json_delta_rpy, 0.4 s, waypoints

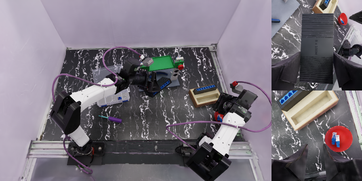R 192 -402 128, 66 -10 -75, -31 -94 -15, 34. L 278 -65 196, 28 -82 -50, -61 -55 57, 67. Camera -186 13 939, 51 2 -86, 1 -100 -2

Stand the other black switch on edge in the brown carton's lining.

{"right": {"position": {"x": 20.7, "y": 87.0, "z": 37.4}, "rotation": {"roll": 16.8, "pitch": -1.3, "yaw": -9.8}, "grip": 0.43}, "left": {"rotation": {"roll": 0.0, "pitch": 0.1, "yaw": 0.0}, "grip": 0.58}}
